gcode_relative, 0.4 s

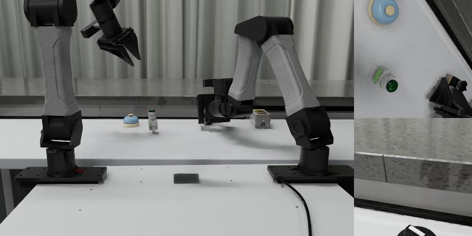R 462 -88 19, 95 24 -20, 24 -97 0, 63. L 323 157 249, 43 -31 -85, 62 -59 52, 30. Camera -742 17 307, 97 1 -23, 1 -100 -1

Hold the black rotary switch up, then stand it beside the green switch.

T1 G91 G1 X-0.1 Y-0.1 Z-0.9 A0.0 B0.0 C0.0 S61.3
T2 G91 G1 X0.1 Y0.0 Z-0.3 A0.0 B0.0 C0.0 S31.1
